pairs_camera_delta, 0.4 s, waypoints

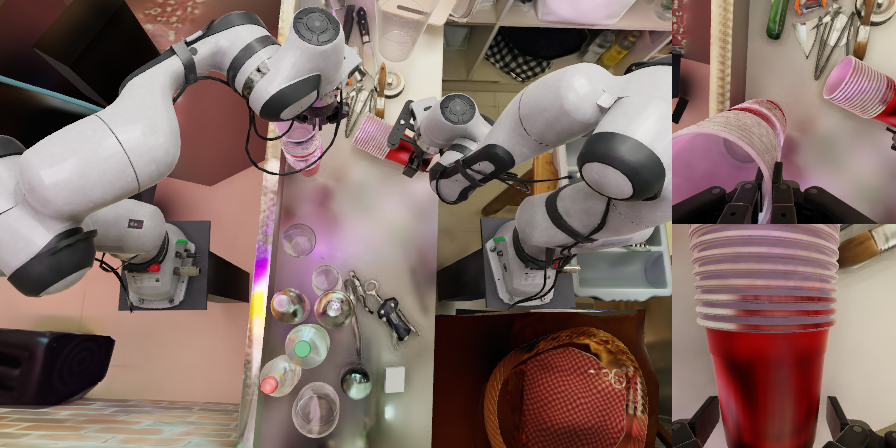R 210 -183 1294, -9 12 99, 44 -88 15, 89. L -40 -213 1034, -3 20 98, 100 0 3, 9. Camera 1264, -1 -20 -98

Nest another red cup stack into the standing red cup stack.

R: position x=-12 y=-3 z=+3 rotation rx=-1.3 ry=-1.0 rz=+1.2 grip=+1 | L: position x=+2 y=+2 z=+6 rotation rx=-0.8 ry=+0.8 rz=-0.3 grip=-9
